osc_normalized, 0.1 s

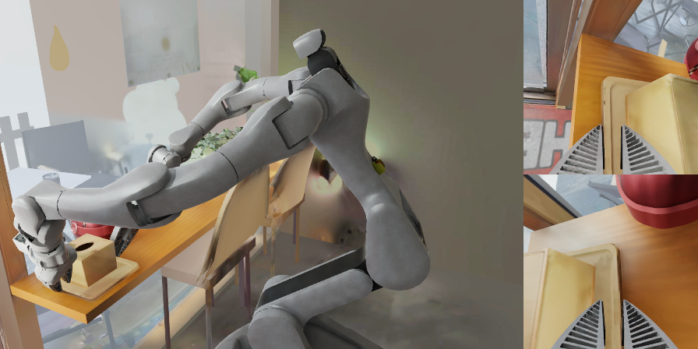R 598 23 31, 43 29 -85, -23 -88 -42, 23. L 648 209 32, 32 -47 -82, -22 -88 42, 22. Base. Camera -113 1095 728, 20 -92 -34, -98 -22 0

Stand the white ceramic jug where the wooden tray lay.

[-0.002, -0.038, 0.095, -0.002, -0.010, 0.026, 0.48, -0.011, 0.031, 0.091, -0.001, -0.006, -0.005, 0.60, 0.000, 0.000, 0.000]
